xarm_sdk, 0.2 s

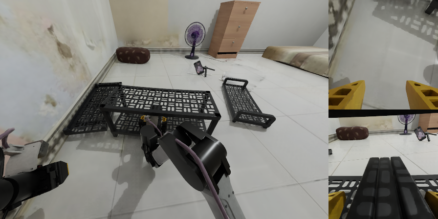R 490 28 113, 99 -11 0, -11 -99 -3, 93. L 189 330 177, 53 21 -82, 36 -93 0, 47. Camera 59 -2 547, 76 -5 -65, -4 -100 3
right.set_servo_cartesian([489.6, 28.2, 112.8, -92.2, -88.5, -94.4])
right.set_gripper_position(845)
left.set_servo_cartesian([189.0, 330.0, 177.1, 179.8, -34.9, 21.4])
left.set_gripper_position(422)

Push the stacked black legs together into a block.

right.set_servo_cartesian([488.0, 23.2, 93.2, -166.2, -87.9, -20.4])
right.set_gripper_position(798)
left.set_servo_cartesian([189.2, 330.0, 177.0, 179.8, -34.8, 21.5])
left.set_gripper_position(419)
